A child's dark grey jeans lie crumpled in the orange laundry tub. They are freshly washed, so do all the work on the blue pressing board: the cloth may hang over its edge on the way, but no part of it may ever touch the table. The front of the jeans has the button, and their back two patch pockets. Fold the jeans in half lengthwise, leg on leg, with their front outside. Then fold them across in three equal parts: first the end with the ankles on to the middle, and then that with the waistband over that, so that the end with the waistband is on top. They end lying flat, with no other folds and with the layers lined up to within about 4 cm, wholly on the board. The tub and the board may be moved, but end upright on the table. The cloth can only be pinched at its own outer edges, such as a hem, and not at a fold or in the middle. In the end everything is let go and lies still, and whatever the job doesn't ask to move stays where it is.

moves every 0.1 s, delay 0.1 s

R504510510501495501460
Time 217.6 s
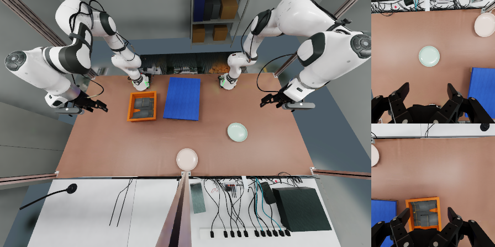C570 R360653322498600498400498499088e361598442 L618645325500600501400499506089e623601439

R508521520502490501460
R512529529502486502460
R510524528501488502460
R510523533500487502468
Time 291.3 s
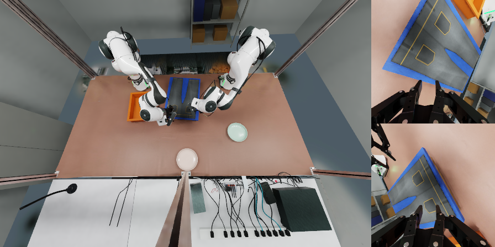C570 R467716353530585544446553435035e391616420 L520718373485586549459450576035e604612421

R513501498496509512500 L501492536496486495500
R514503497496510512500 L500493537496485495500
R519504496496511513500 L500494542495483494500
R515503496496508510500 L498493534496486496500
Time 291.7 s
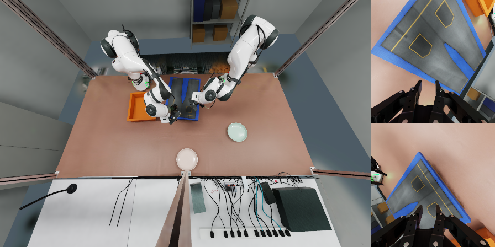C570 R472716354527588540437547439035e393615422 L522718383487589544449456574035e606606431

R518503495496508510500 L498492536496486497500
R520504493495510511500 L499492538495485497500
R523506492495511512500 L499493542495483496500
R519506492496508510500 L497492533496486497500
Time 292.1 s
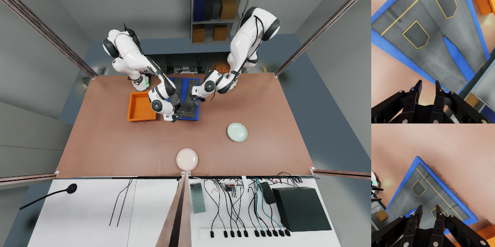C570 R479715356524591534426540445035e396615424 L524719397489592539438464570035e607601444

R521509491495509510500 L497492535495486497500
R522511489495510510500 L497492537495485498500
R526513489494512511500 L496493542494483497500
R521512489495508509500 L496492533495486499500
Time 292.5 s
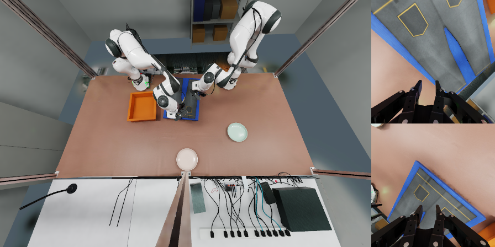C570 R485716357522593530420535451035e398616425 L526720406492594534430470565035e609599453

R523512490495509510500 L496492535495486499500
R524513489495510510500 L496492537494485499500
R528513488494512511500 L496493542494483498500
R523512488494509509500 L494492533495486500500
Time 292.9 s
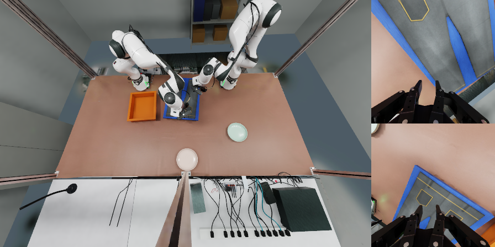C570 R492717358518595525413527460035e403619426 L528721419494596528421478558035e612597466

R525513489494510509500 L495492535494486500500
R525514489493511509500 L495493537494485500500
R528515489493513510500 L495494543494483499500
R522513488494510508500 L493492534495486500500
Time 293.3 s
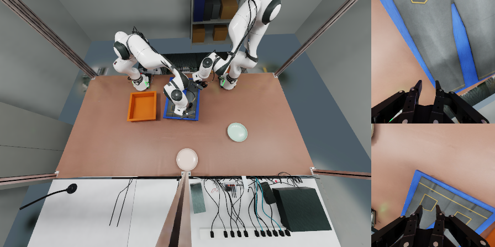C570 R499719359515597520407521469035e407622427 L530723430497597522414486550035e615598476

R524514488493511508500 L493493535494485501500
R525516487492513509500 L493494537493483501500
R527516488491514509500 L493495541493482501500
R529518489491515509500 L493496543492482500500
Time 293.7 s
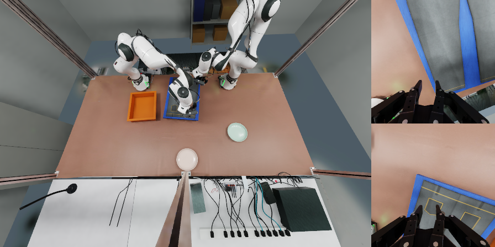C570 R506722359511598515403514480035e412625428 L532726441499599516408493539035e619600486

R528518490491515509500 L493496541492482501500
R525518488491514508500 L492495536492483502500
R519515487492511507500 L490493528494486503500
R516514486492510506500 L489492524495488503500
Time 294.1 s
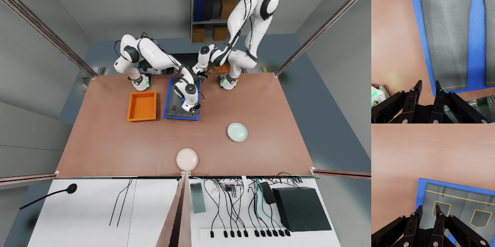C570 R513725361507599508401508493035e417630429 L534728451502600507404500526035e623602494

R513512486493509506500 L488491522496488504500
R511511487493509506500 L486491522497489504500
R510510488493507505500 L486491521498490505500
R509510489494506505500 L486491520499492505500
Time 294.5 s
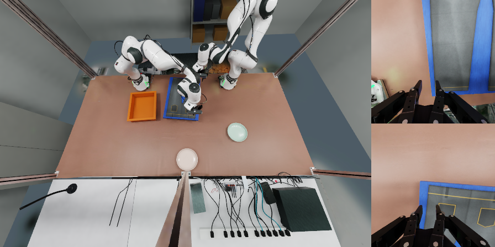C570 R516727360505600504400505501035e420633430 L535730455504600502402504518035e625604498

R508510490494506505500 L486491519499492505500
R508510489494506505500 L486490519499492505500
R508510489494506505500 L485490520498492505500
R506509490495504505500 L485489518499494505500
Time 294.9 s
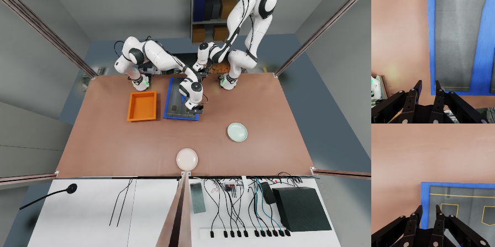C570 R517728360504600502400504506035e421635431 L535731457505600500401505513035e625605500

R504508490495503504500 L485488516500495506500
R502507490496502504500 L484487513501496506500
R501506490496502504500 L484487512501497506500
R501505490496501504500 L484488512501497506500
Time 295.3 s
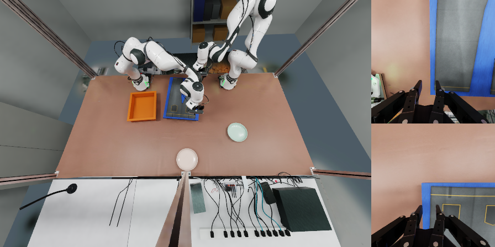C570 R518728360503600501400503507035e423637431 L535731458505600499401505511035e626605501

R501506491497501504500 L484488513501497506500
R502505493498501503500 L486488511501498505500
R503503495 L490490508501499503500
R502500496 L494493504
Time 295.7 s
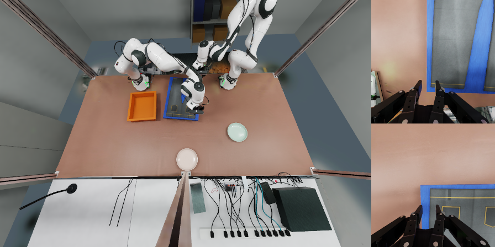C570 R518730358500600498400500508035e423638430 L532729460501600499400501509035e627606502

R500497497 L497496501
R499496498
R498497500 L502501501
R499498501 L502502502
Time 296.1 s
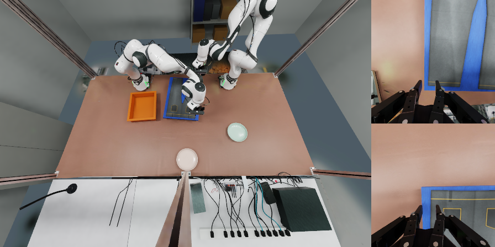C570 R519730357500600497400500509035e424640430 L531727460499600499400500508035e629606503

R499500503 L501502502
R500500504 L500502501
R500500504
R500500504
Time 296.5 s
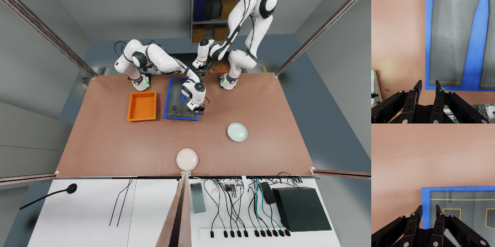C570 R519730357500600498400500509035e424640430 L532728461500600500400500508035e629606503

R499500503
R499499502
R498499501
R498499501
R498499501
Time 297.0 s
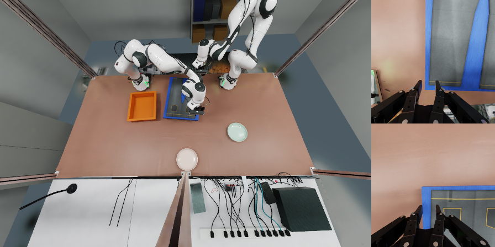C570 R519730357500600498400500509035e424640430 L532728461500600500400500508035e629606503

R498499501
R498499501
hold
L499499498
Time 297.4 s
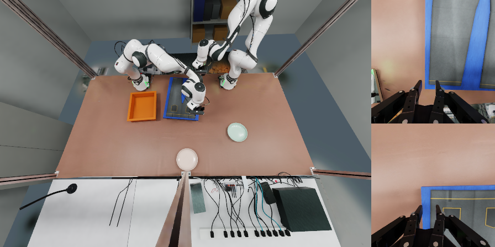C570 R519730357500600498400500509035e424640430 L531728461501600501400501509035e628606502

L500499498
L500500498
L500500498
hold
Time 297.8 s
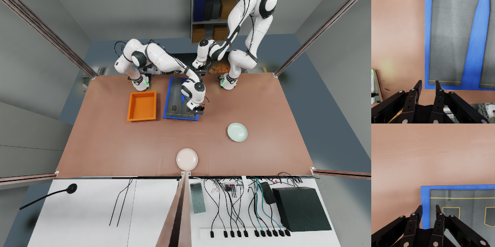C570 R518730358500600499400500509035e424639430 L531728461500600501400500509035e628606502

R502501499
R502501499
R502501499
R501512499 L500511500
R500523500 L500521501
R499531500 L500530501
R499533500 L501533502
R499529499500500500500 L502530503
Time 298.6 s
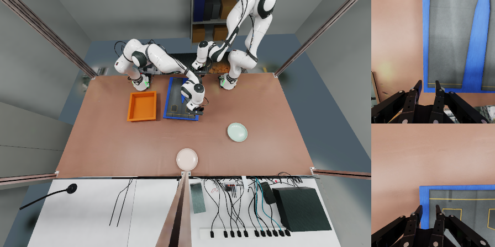C570 R518736358500600499400500508035e424640430 L531733461500600499401500510035e624605500

R501520498 L502521504
R502516497 L502517504
R502513497 L502515503
R502513497 L502514502
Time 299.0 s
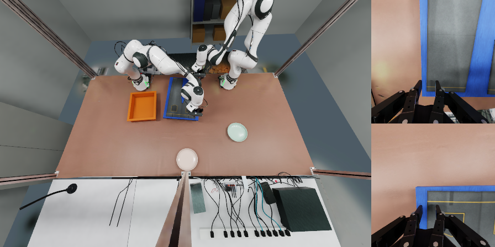C570 R517741359499600499400500508035e425641430 L530738462500600501401500511035e619603496

R502514497501500500500 L503515501
R502515498 L504514501
R503515497 L504514501e491499495
R504514497 L504513501e492499496
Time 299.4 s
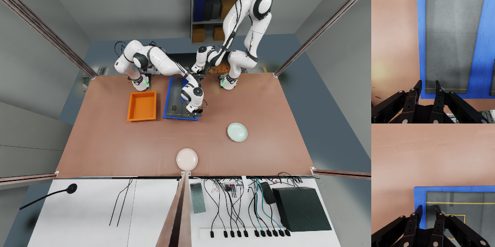C570 R516743359499600499400499508035e425642429 L530741462500600501401500511035e617602494

R504511496 L504511500
R504508496 L504508500
R504505496 L503505501
R504504496 L503504501
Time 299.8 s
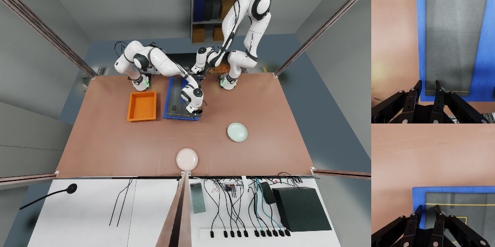C570 R516745359499600499400499508035e425642429 L530743462500600501401500511035e615602493

R504504496500501499464 L503504501499497501465
R504504496500501499464 L503504501499497501465
R504504497500501499465 L504504502499498500467
R503506498501500500481 L504503502500498500483
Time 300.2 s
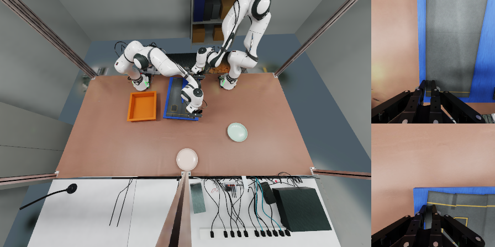C570 R517745358499600499400499508012e425643429 L530744461500600500400500510011e615602493

R503505499501500500488 L502501502500499500489
R503505499501500500488 L501500502500499500489
R502505500501500500488 L500500502500500501489
R502505500 L500500502
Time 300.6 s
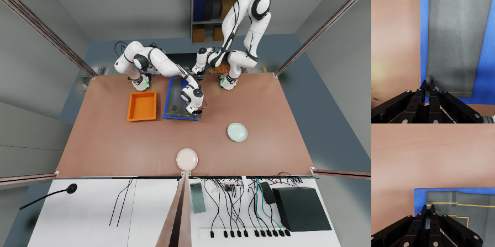C570 R517745358500600499400500508012e425643429 L531744461500600499400500509011e615602493

R501505501 L500500502
R501505501
R501505501
R501505501
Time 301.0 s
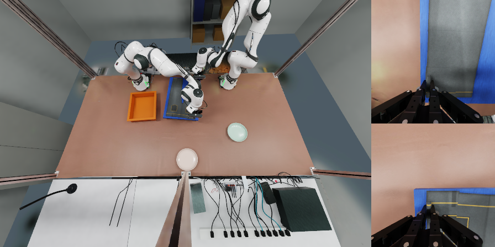C570 R517745358500600499400500508012e425643429 L531744462500600499400500509011e615602493

R501505501
R501505501
R501505501
R501505501
R501505501
R501505501
R501505501
R501505501
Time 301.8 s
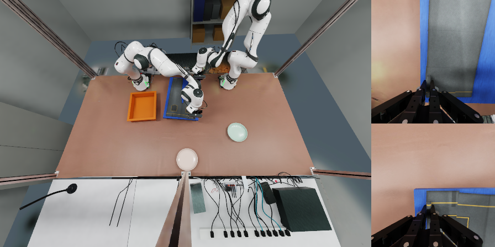C570 R517745358500600499400500508012e425643429 L531744462499600500400499509011e616602493

R501505501
R501485500501500499490 L500486499500500499490
R501464500501500498490 L499472499500500498490
R495446501501500499490 L492458500
R487430504502500501490 L484447500498501500490
R475424508501500498490 L474443500496501499490
